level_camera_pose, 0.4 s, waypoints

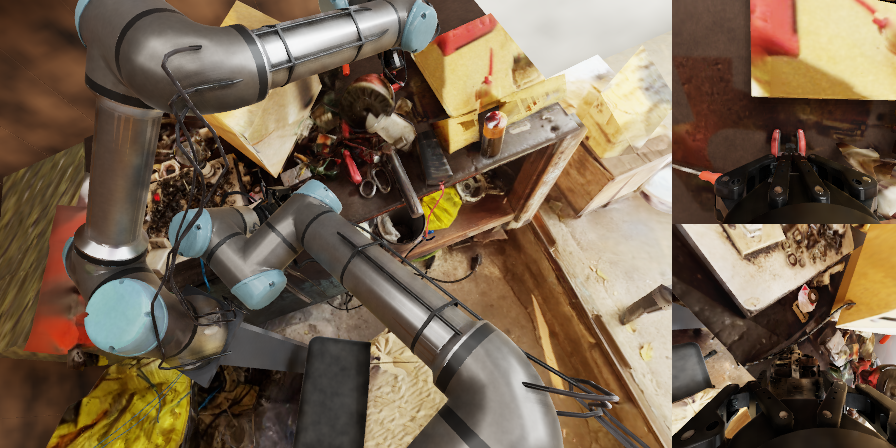R -269 758 353, 25 87 43, 26 -49 83, 83. L -33 754 731, -9 100 -3, 35 0 -94, 0. Camera 793, -20 90 39, 98 22 0
R433689338525587543526451583083 L492688433491600497535500406000

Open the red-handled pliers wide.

R433687338525587543526451583055 L491693433491600497535500406000
